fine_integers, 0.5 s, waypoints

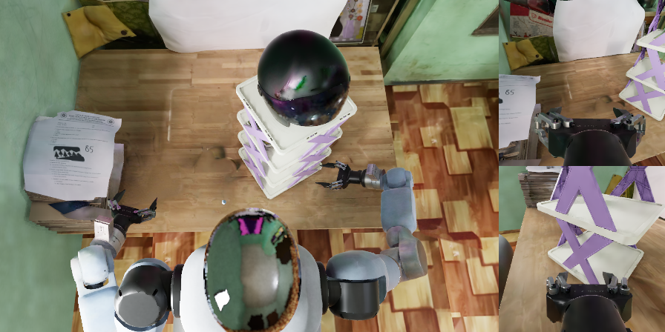R 428 -293 91, 27 81 -53, 95 -31 0, 72. L 297 329 341, 78 -21 -59, -27 -96 -1, 103. Camera -10 11 1493, 32 -2 -95, -2 -100 1
42805,-29328,9090,-18950,-13699,-10529,7226,29681,32940,34052,26826,-3672,13551,10340

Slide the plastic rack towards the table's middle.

43587,-24290,5989,-18940,-13710,-10522,7195,29681,32940,34052,26826,-3672,13551,10340
